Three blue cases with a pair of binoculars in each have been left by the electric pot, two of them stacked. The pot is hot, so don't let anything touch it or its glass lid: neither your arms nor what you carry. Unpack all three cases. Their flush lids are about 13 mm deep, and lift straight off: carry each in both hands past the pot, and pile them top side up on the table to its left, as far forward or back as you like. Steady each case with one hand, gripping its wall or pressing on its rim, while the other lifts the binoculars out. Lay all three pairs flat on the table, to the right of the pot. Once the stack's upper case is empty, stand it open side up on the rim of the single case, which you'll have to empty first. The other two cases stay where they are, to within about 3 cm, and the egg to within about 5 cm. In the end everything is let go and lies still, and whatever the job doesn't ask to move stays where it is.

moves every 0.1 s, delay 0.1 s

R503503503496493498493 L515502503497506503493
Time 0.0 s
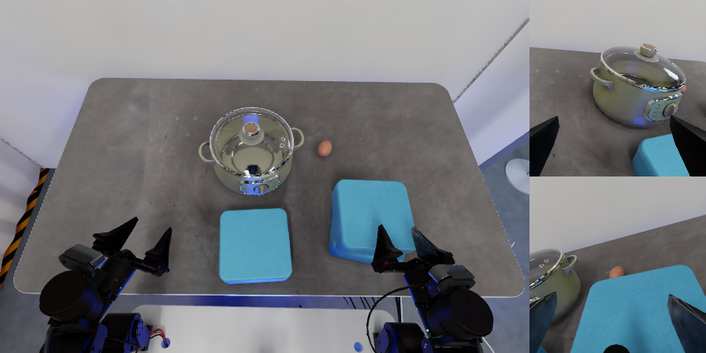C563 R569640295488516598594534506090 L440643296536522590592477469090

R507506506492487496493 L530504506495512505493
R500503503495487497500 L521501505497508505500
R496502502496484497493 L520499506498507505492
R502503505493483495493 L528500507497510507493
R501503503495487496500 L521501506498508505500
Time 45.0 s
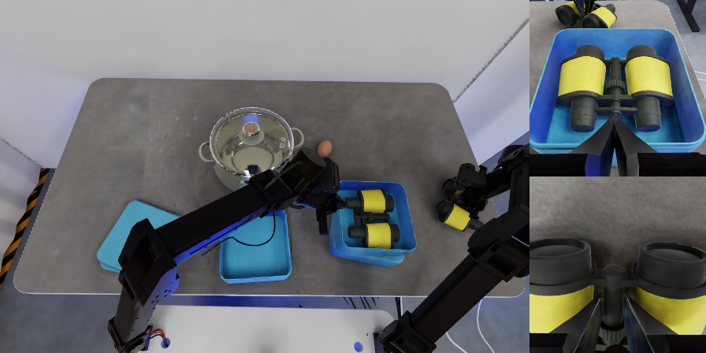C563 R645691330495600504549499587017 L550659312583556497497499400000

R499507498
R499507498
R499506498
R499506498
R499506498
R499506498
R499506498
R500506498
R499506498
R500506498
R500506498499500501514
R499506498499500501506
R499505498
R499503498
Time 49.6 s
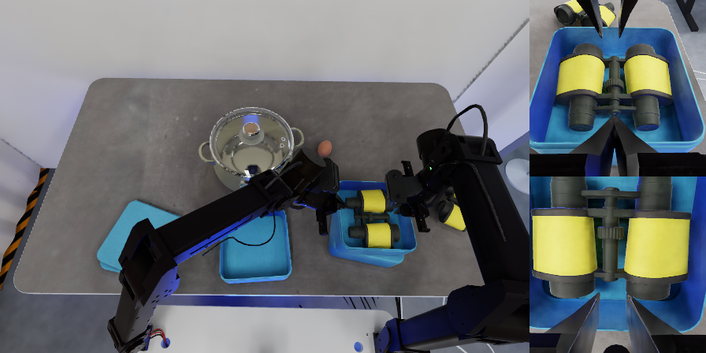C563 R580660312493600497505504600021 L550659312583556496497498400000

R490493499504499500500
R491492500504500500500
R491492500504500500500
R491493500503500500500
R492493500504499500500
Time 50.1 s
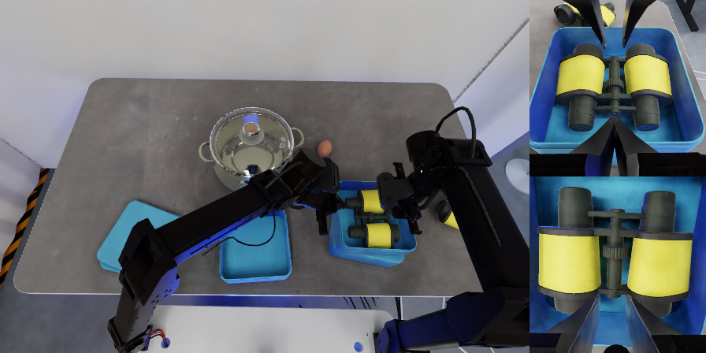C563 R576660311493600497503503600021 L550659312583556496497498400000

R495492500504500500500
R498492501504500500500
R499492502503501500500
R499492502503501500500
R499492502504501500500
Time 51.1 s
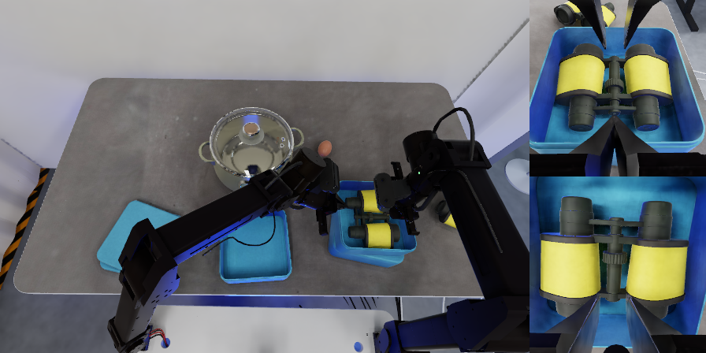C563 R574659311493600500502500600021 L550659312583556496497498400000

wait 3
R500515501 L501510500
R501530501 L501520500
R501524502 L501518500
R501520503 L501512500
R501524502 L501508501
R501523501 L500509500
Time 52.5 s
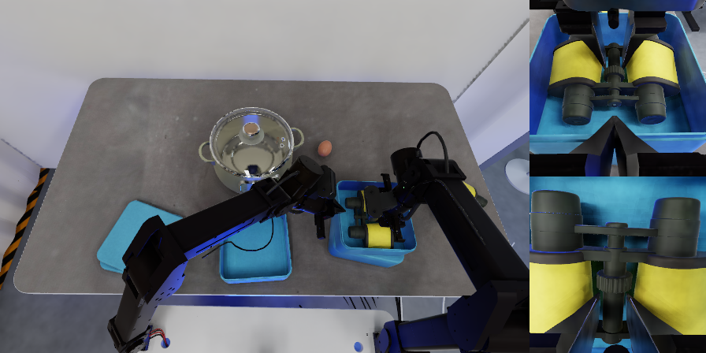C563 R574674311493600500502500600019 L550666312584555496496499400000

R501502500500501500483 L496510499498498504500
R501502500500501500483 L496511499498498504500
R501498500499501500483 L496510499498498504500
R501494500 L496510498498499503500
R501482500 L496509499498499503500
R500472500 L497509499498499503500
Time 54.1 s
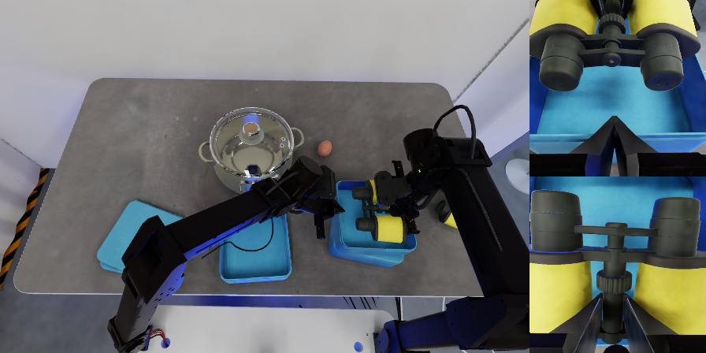C563 R574658311494600499504501600017 L550666312583555497497499400000

R499491499 L498507499
R499494499 L498506499
R499497499 L498506499
R499498500 L498506499
R499498500 L498506499
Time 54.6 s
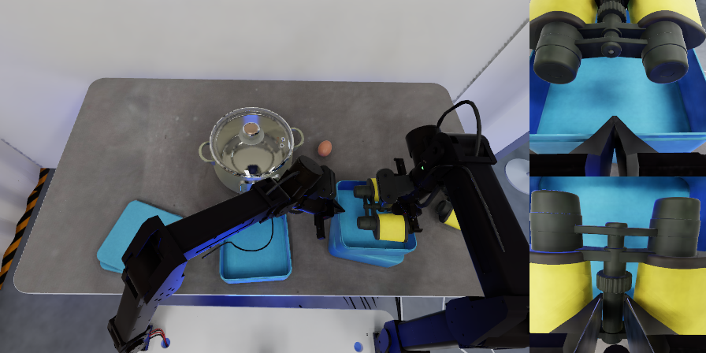C563 R574655311494600499504501600017 L550666312583555497497499400000

R499498500 L498506499
R499498500 L498506499
L498506499
L498506499
L498506499
L498506499
L498506499
L498506499
L498506499
R500493500 L499497500499500501500
R500486500 L501487500500500499500
R514486504501500497490 L502483500
R529491507501501493490 L503480500501501497500
R539494510502501489490 L503477500502501497500
R526497506501500491490 L504478502503501495500
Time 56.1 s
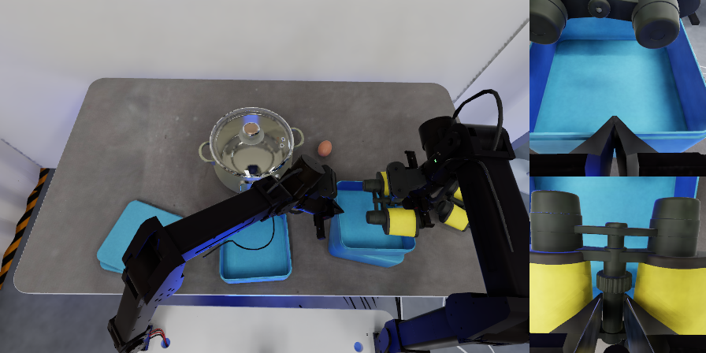C563 R580650313498600502504498600017 L549666311581559496497496400000

R525497507501500492490 L508475499503501495514
R531496511502500492490 L511472497504501495507
R541495513502500489490 L513470496504502495500
R529497509501500492490 L512470499505502493500
R527499511501500493490 L514471498505501493500
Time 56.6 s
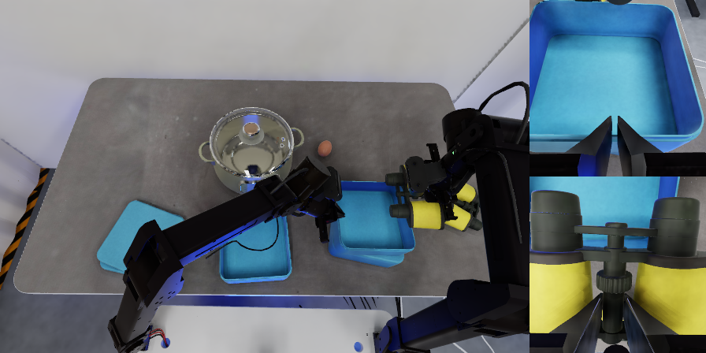C563 R594647317510599504505495600017 L549665309577563495498495400004

R531500515501500492490 L516473495504501494500
R539500518501501490490 L519471492504502494500
R528500513501501493490 L516473497504502493500
R525504516501501495490 L515476497504501493508
R527507521500502496490 L517475495504501494508
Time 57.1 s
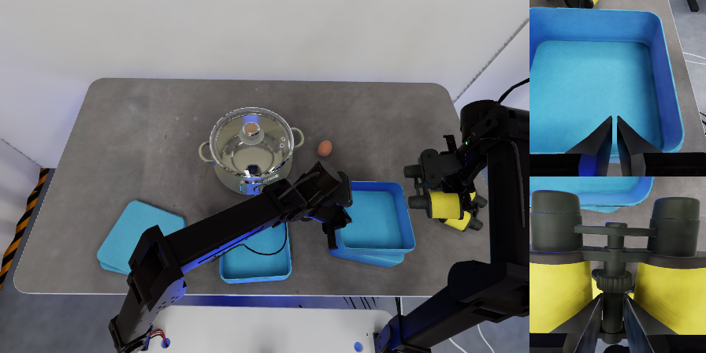C563 R606647323519598506505493600017 L552663305575566495498495400005

R533510525499503495490 L519473493505501494505
R524507516499502495490 L517474495504502493500
R519512515499503498490 L517476496504502493505
R518519519499505501490 L518476495504502494505
R522526524498507502490 L519476494504501494500
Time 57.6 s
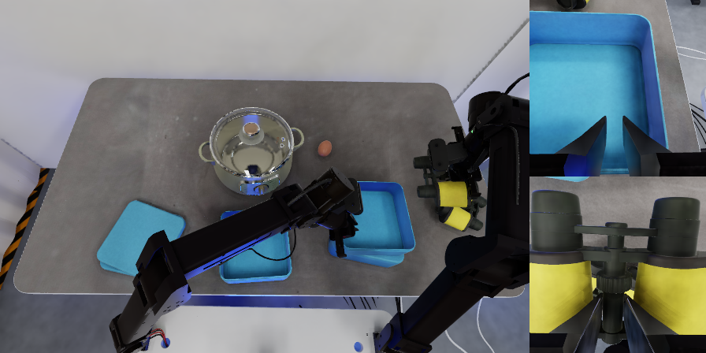C563 R616651332522597505509493599017 L555663301572569496498496400014

R516518514498505501490 L517475494503502493500
R509522510499506504490 L517476495503501493500
R505528510499508508490 L519477494503501493500
R507537514499510510490 L520477493503501494500
R505540511499511510490 L522479490503502494509
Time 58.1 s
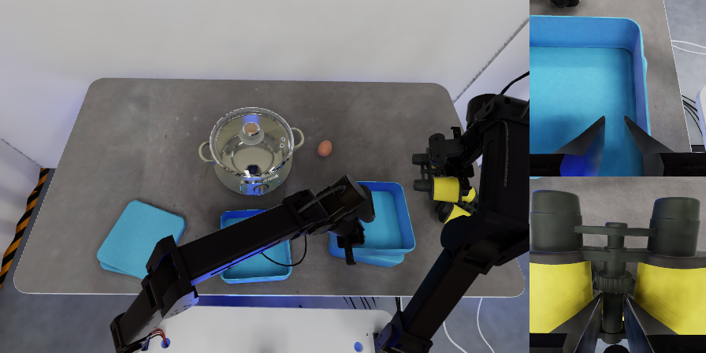C563 R621663339513599501519497598017 L559662296569572496499496400016

R502539509501511511490 L522480490503501494509
R499535508501510510490 L521480492503501494505
R500533507501508508490 L519480494503501494506
R500530505501506505490 L518481496502501493505
R500527503501504504490 L517481497502501493500
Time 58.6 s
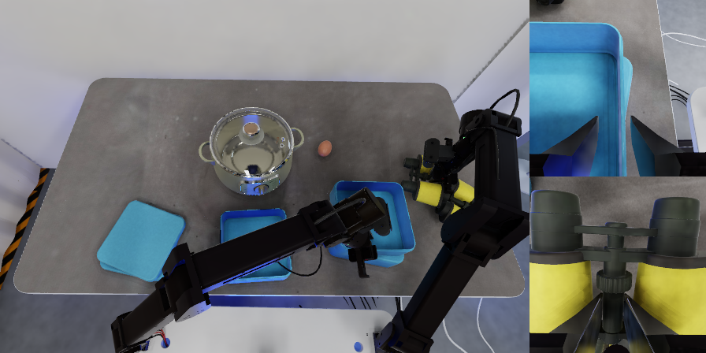C563 R621679343498600501532500595017 L564664290565576497498497400027

R501522503501503503490 L516480498502501492500
R501518503501503503490 L515479499502501492500
R501515502500503502490 L515478500502501491500
R500514501500502502490 L515479500503502491500
R501510500 L514478501503502491500
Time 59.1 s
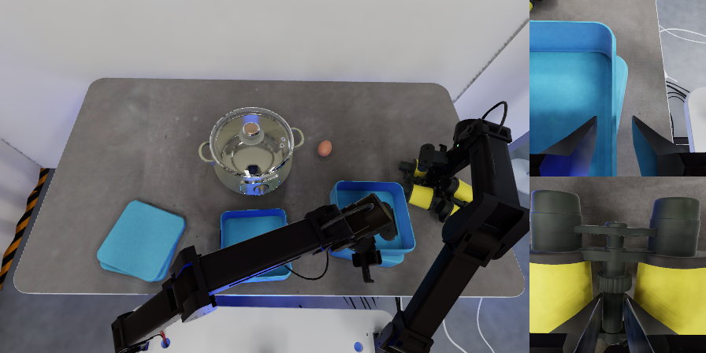C563 R621687343494600502536500593017 L565665288563577497499497400028

R501509500 L513477502502502491500
R502510500 L512477503502501490500
R501510500 L512477503502501490500
R501509500 L513476503503502490500
R501509500 L511477502502502491500
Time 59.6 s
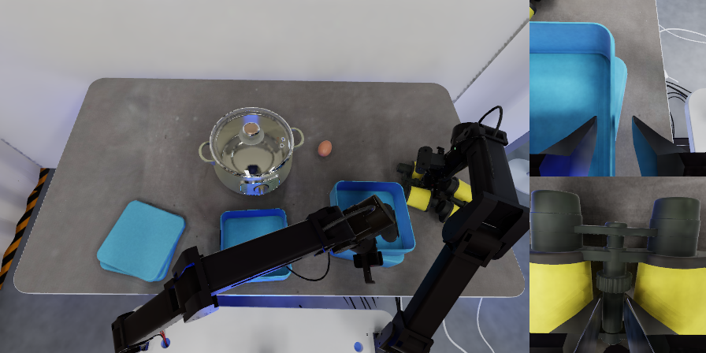C563 R621690344494600502536500593017 L567664288565576497498497400028

R501507500 L506485500501501494500
R501505500 L503492500
R501505499 L501497500
R501505499
R501504499
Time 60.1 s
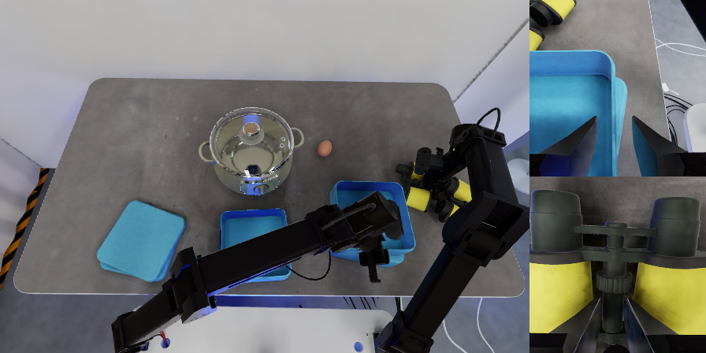C563 R621691344493600502536500593017 L569660289569572497497499400028

R500502500
R500502499
R500502499
R500502499
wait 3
R500501500499501500514 L502512500
R500501500499501500505 L503525501500498500500
L503527501
L502521502
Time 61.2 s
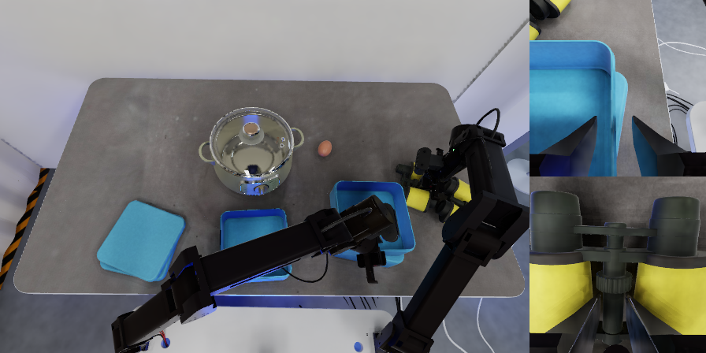C563 R621691344493600502537500593021 L569666288569572497498498400028

L503511501
L502506501
L501502501501500500471
L500502501501500500471
L500502501501500501484
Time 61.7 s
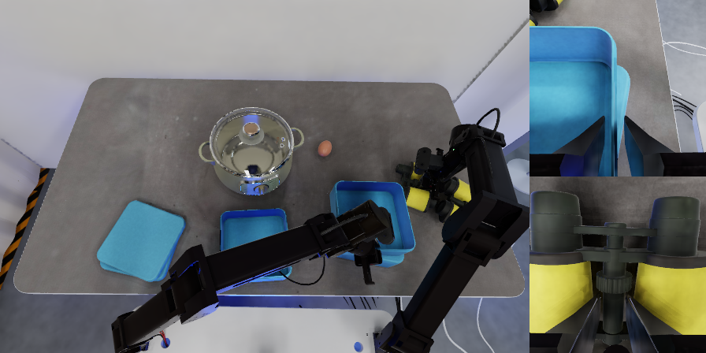C563 R621691344493600502537501593021 L569670289570572498499498400010

L500503501
L500502501
L500502501
R501492500 L500499501
R501484500 L500496501
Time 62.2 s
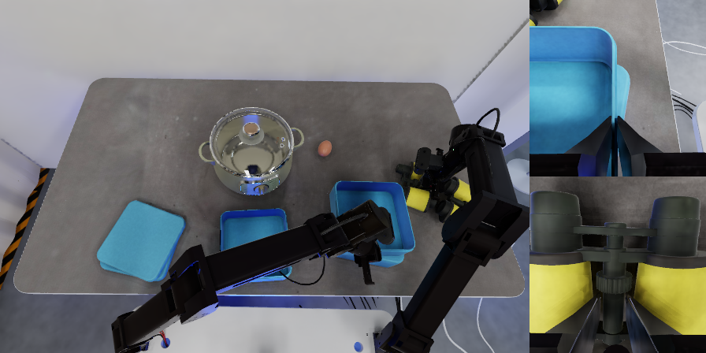C563 R621691344493600502538501593021 L569670289569572498498498400004

R500477499 L500493500
R499477498 L501492500
R498480498501499500500 L502492501
R499483498 L502492501
R499485499 L502493501
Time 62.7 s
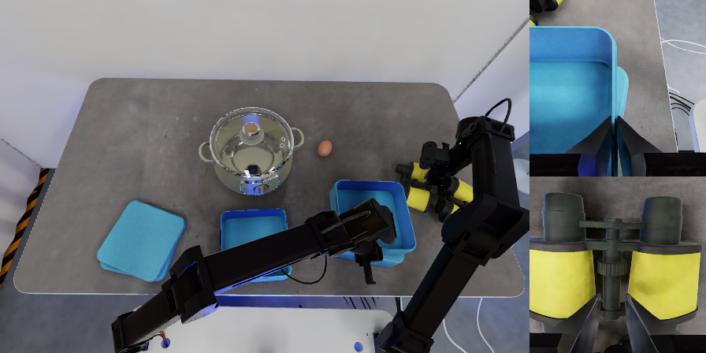C563 R621684344494600502537500593021 L569668288569573497498498400004

R499485499 L502494501
R498487499 L502495501
R498488499 L502495501
R498489499 L502494501
R498492498 L502494501
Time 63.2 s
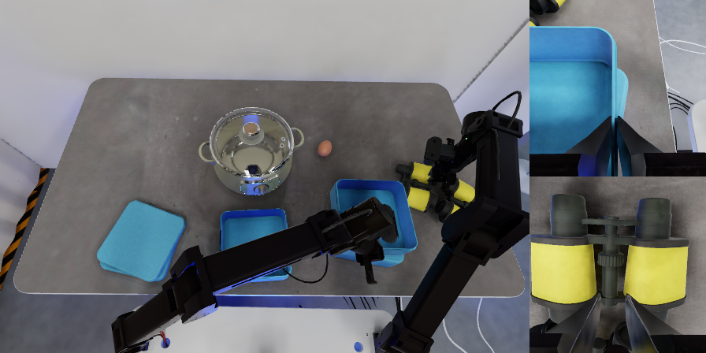C563 R622679344495600503537499593021 L569666288568573497498498400004

R498494498 L502496501
R499496499 L502497501
R499497500 L502497501
R499498499 L502497501
R499497499 L502497501
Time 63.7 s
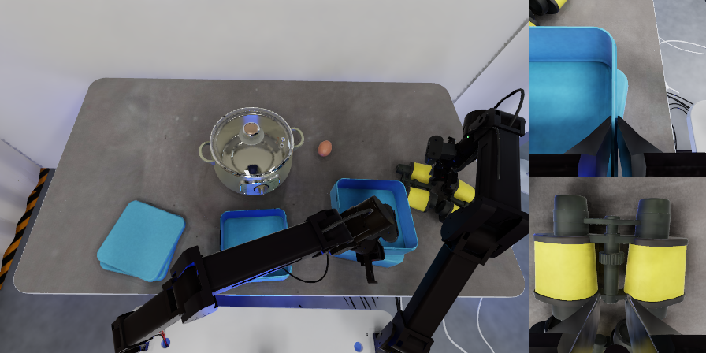C563 R621678344495600502537500593021 L569665288568573497498498400004

R499497499 L502497500
R499497500 L501498500
R499497500 L501498500
R499498500
hold
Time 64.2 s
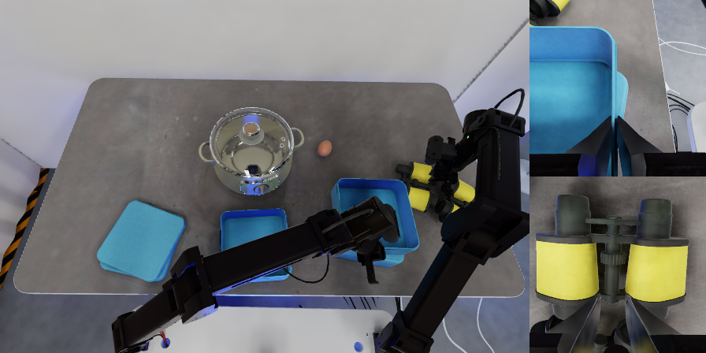C563 R621677344494600502537500593021 L569665288569572497498498400004

hold
hold
hold
R497499495502500502500 L487496494
R494498489502499503500 L474491488
R494497490503499503500 L473487488
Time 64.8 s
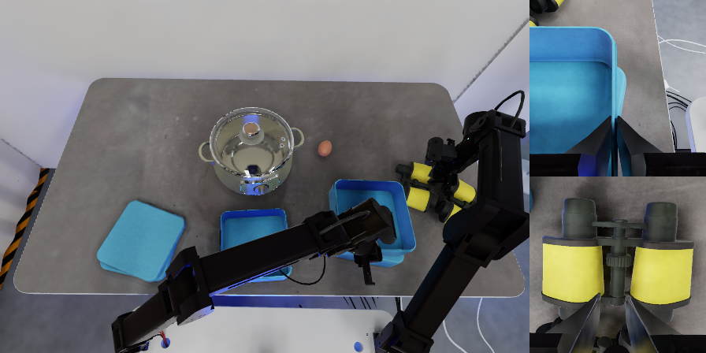C563 R620677342492600503537500593021 L566666287568573497498498400004

R493498489502498504495 L474484488
R492498487502497504495 L471489486
R491498485502497505500 L467492484
R491497485503497505500 L467491485
R490498485503497505500 L467492486
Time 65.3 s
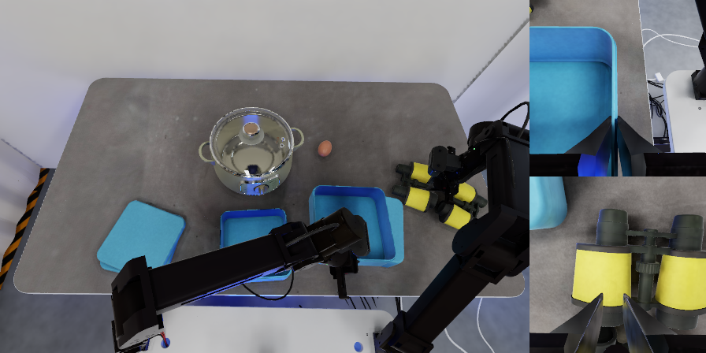C563 R616676335485599505534500594016 L551661280568573497498498400004

R490498484502497505500 L467494486
R490498484502497505494 L466495486
R490498484502497505494 L466496487
R490498484502498505500 L465496488500501499496
R490498484502497505500 L465498489
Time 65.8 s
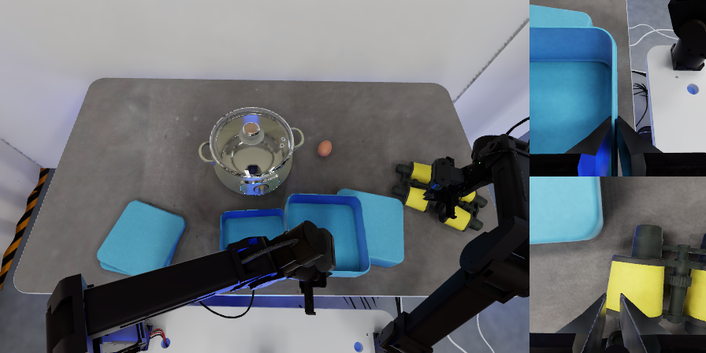C563 R611675326477597507530500595011 L534659273569573498498499400004

R490498483502497506500 L464499490
R490498483502497506500 L464499490500502499496
R490498483502497506500 L464500491
R489498483502497505500 L463502492499503499496
R489498483502497505500 L462503492
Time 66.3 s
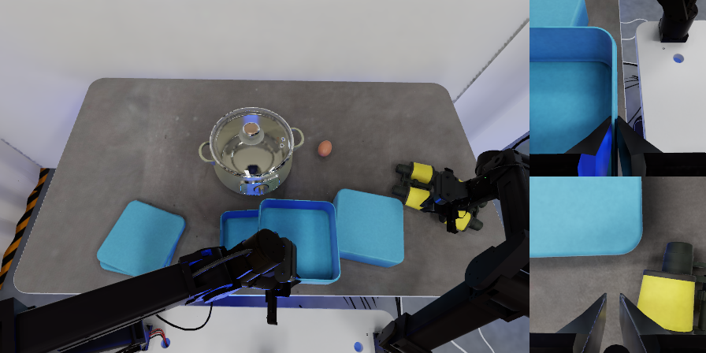C563 R606674318468594508526501597011 L516660270569572497496500400004

R489498483502497505495 L462504496499503500496
R490498483502497506495 L462504500499503500496
R490498483501497506500 L463505502499504500496
R493498489500498504500 L477503499499503499496
R493498489500499503496 L484507500499504499496
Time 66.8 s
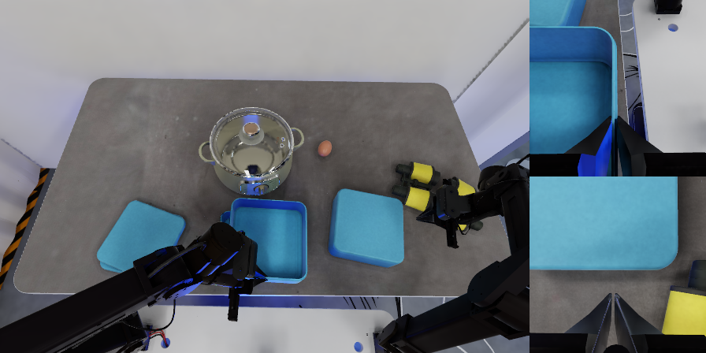C563 R601674310460591509522500598003 L499662271569572496495500400004

R493498488500499504500 L485509503499503499496
R493498487501498504500 L484510505
R493499489500498503500 L487507503499503499496
R494498491500498503500 L490506501499503499496
R495498493 L492504500499503499496
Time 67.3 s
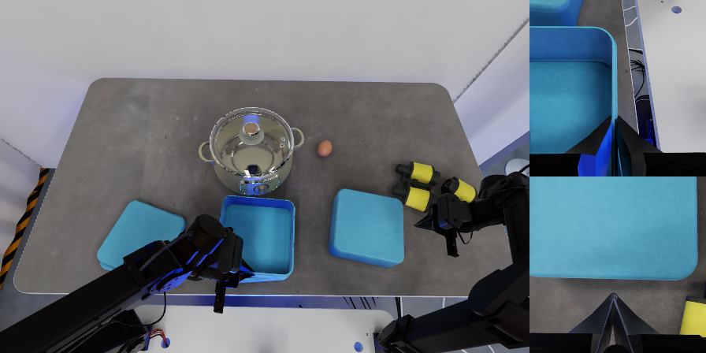C563 R599673305455589509520500598000 L492666274569572495493500400004

R497499495 L496505498498502499496
R498499497 L499505496498502499496
R499499498 L500506495498502498496
R499499499 L501504496
R499499498 L501503497
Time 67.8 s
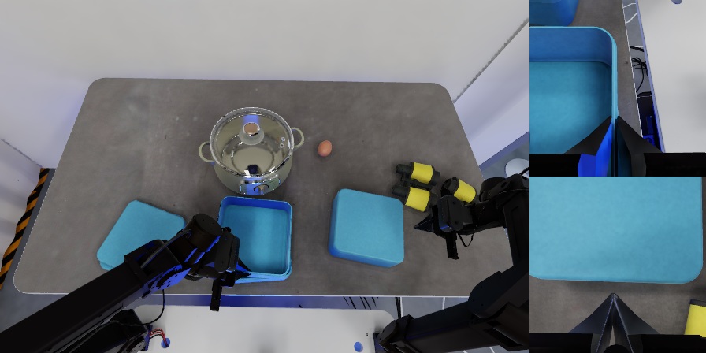C563 R598673304454588509519500598000 L491670275569572494491500400004

L501503497
L500502497
L501500497
L501499497
L501499496
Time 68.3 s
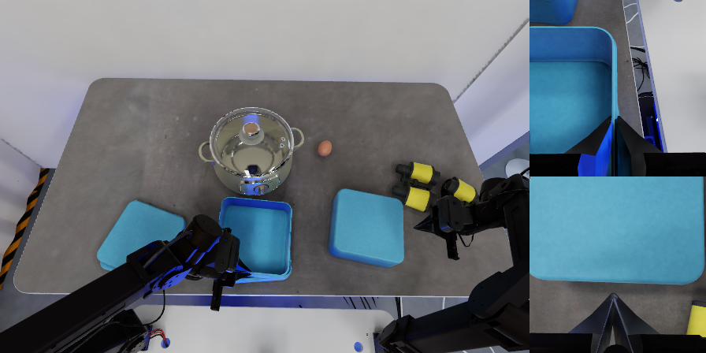C563 R598673304454588509519500598000 L491671275569572494491500400004

L500498496
L500498496
L500499497
L500499498
hold
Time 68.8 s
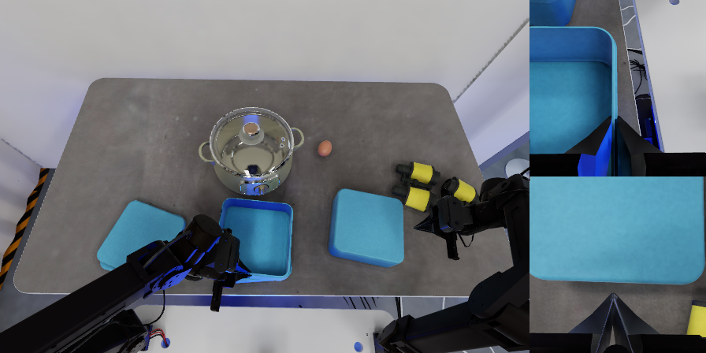C563 R598673304454588509519500598000 L491671274570571493490499400004

hold
hold
hold
hold
L500500500500500500524
L500500500500500500524
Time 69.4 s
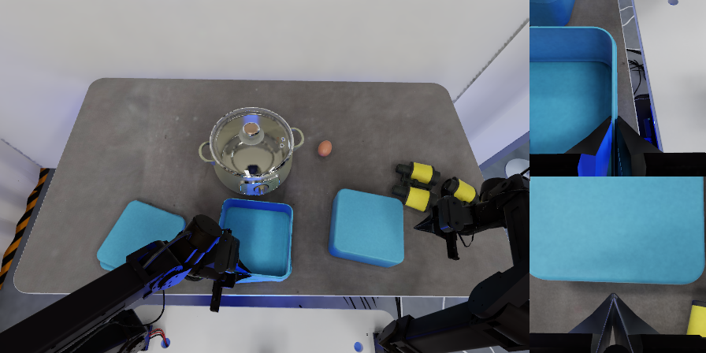C563 R598673304454588509519500598000 L491671274570571492490499401004

L500501500500499501517
L499502500
L498502500
L498502500
L499502500
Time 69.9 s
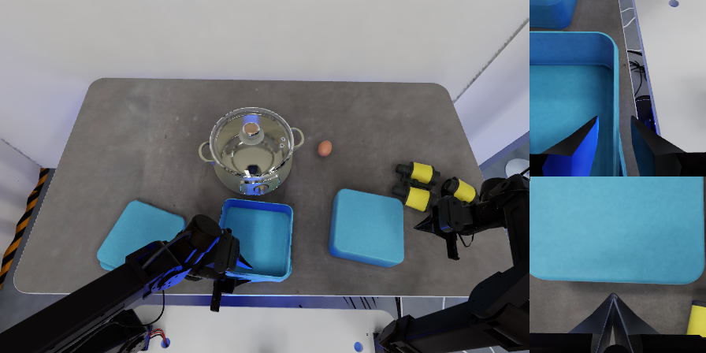C563 R598673304454588509519500598000 L491670274570571493490499400026

L499494500
L499485500
L507474503500501501500
L513470506
L522481512499501503494
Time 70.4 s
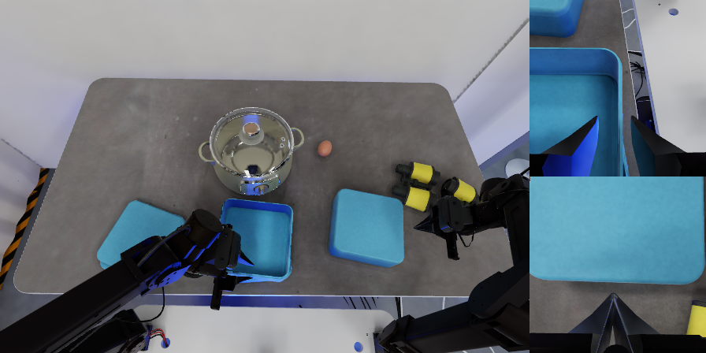C563 R598673304454588509519500598000 L493663275570571493490500400027

L527494515499502505494
L531501518499502505500
L519501511
L519501512500501502495
L525500516500501503495
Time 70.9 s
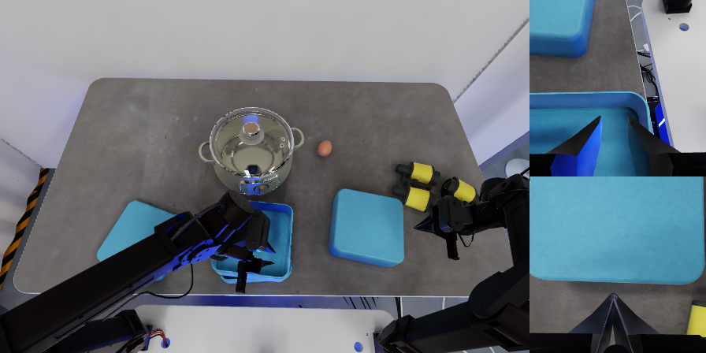C563 R598673304454588509519500598000 L505659282566575491488499401020

L531501520501502504500
L519502512500501503500
L518505512500501503495
L523506517500502504495
L529508522501502504500
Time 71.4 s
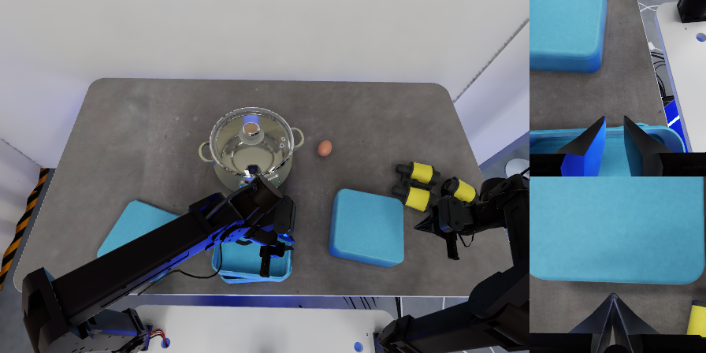C563 R598673304454588509519500598000 L517659290563577490486499401014

L517507513500502503500
L516509513500502503500
L521511519500502504500
L525515524501502505500
L514513513500501504500
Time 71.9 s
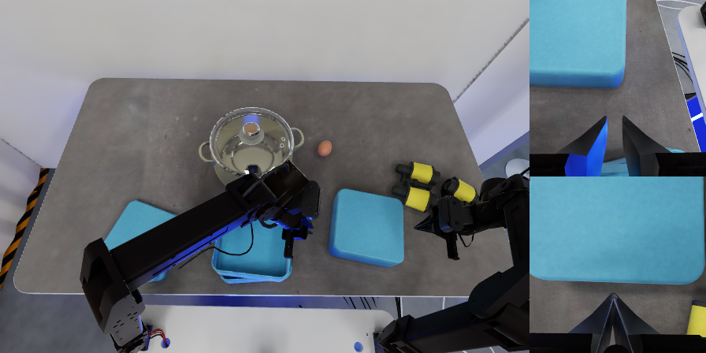C563 R598673304454588509519500598000 L528662299559580490484499401013

L514514513500501504494
L520515518500502504494
L522520521500502504500
L513517512499502504500
L510514510500501503495
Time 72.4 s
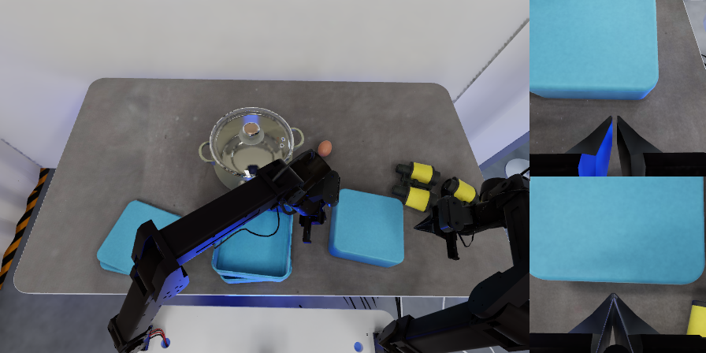C563 R598673304454588509519500598000 L537668308555583489483499402004

L510513510500501503496
L509515511500501503500
L507515508499501503500
L506512506499501503500
L504510505
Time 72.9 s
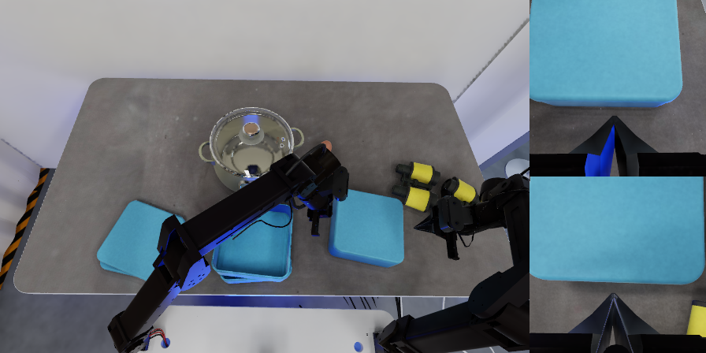C563 R598673304454588509519500598000 L542671312553584490482499402000

L503511504
L503511504500501502500
L504511504
L504510504500501502500
L502509502
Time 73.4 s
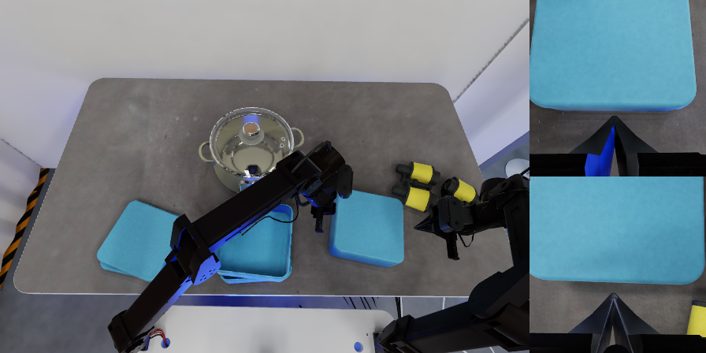C563 R598673304454588509519500598000 L545673315552585490482500402000

L499508500
L499507499
L499507500
L499507500
L499507500
L500506499
L500504499
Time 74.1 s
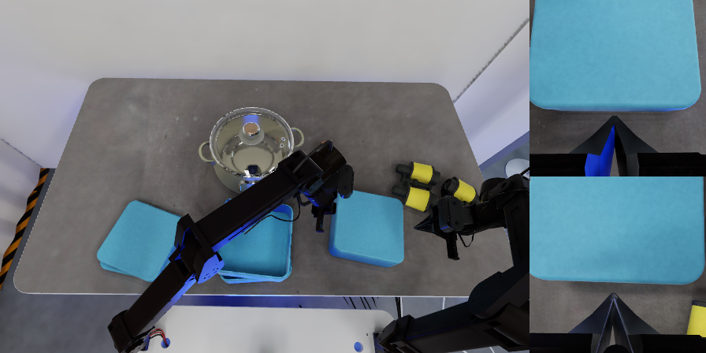C563 R598673304454588509519500598000 L545674315551585489481499402000

hold
hold
hold
R500505501 L500505501504500502500
R499511501 L501510501509500503500
R500514502 L503509502513501503500
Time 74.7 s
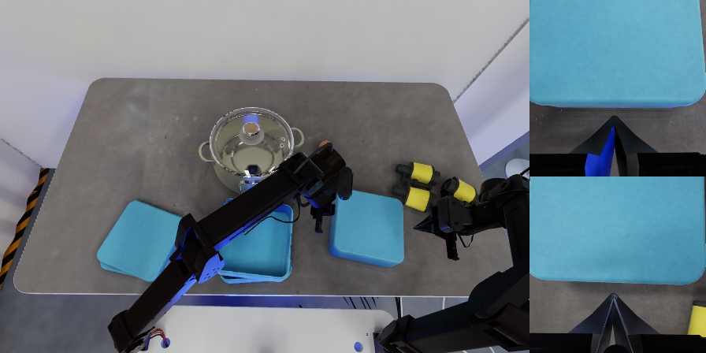C563 R598674303454588509519500598000 L544678315549587491481500402000

R500515503500501500500 L506503503515501500500
R499514503 L505502504510500499500
R499512503 L504502504505500498500
R499510503 L503502502502500498500
R499509502 L503502502
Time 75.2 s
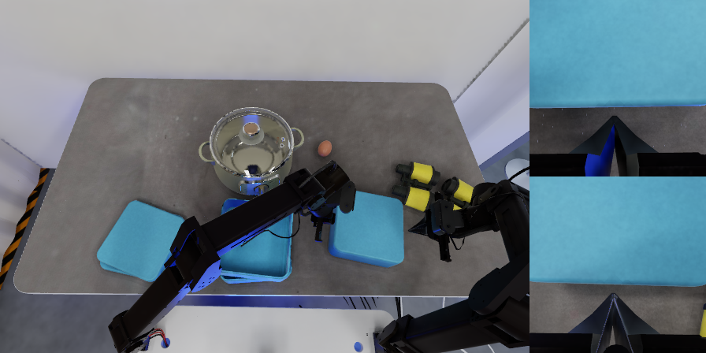C563 R597680304454588509520501598000 L545684315546589501479512403000

R499508502 L503500502
R498508502 L504500501
R497508502 L504502500
R497506502 L504501501
R499503502 L502500501
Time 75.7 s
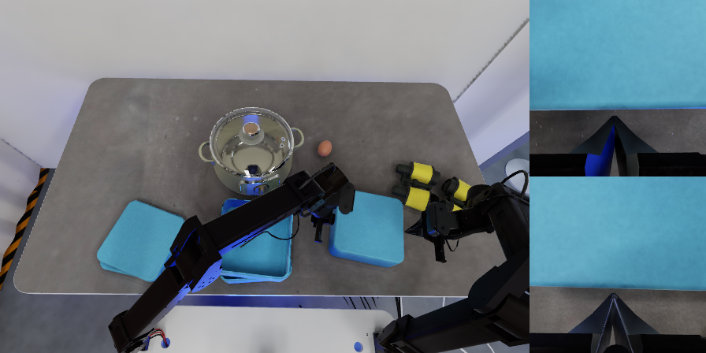C563 R596683304454588509520501598000 L546685315547588502479514403000

R500502502
R500502501 L502499500
L501499501
L501499500
L501499500
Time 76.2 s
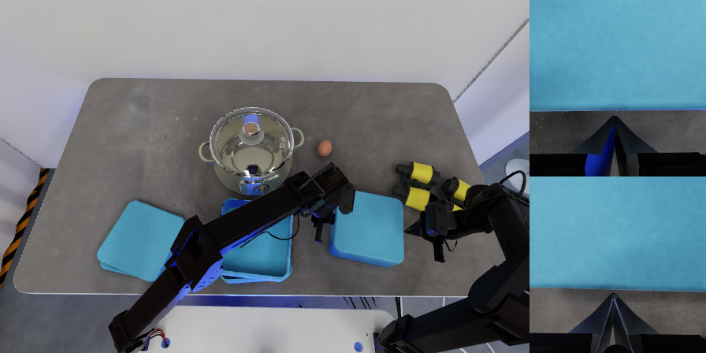C563 R596683304454588509520501598000 L546686316547588503480514403000

hold
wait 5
R496499501 L505497499501500499500
R491499501500500502500 L510496497501501498500
R490497500500500503500 L513495495500502496500
R488496500500500505500 L516495494500503494500
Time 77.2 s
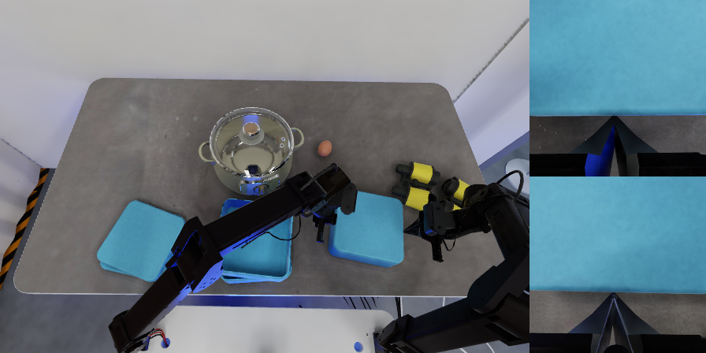C563 R596684304454588509520501598000 L547685316547588504479515403000

R489494500500500505500 L516492494500503494500
R489491500500500505500 L515490494500503494500
R488478499500500505500 L514478494499503494500
R486466499501500506500 L513465493499503494500
R472460497501500506500 L498459489499504493500
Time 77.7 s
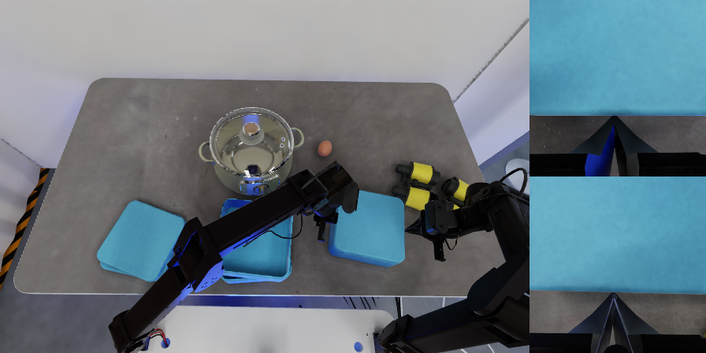C563 R596680305455589509521500598000 L547681316547588505480516403000

R458461493500500507500 L484462485498505493500
R452465493500500508500 L478465485498505493500
R454471494500501508500 L481467487498505492500
R460477495500502507500 L487475487498505492500
R459479495501502507500 L486477486498505492500
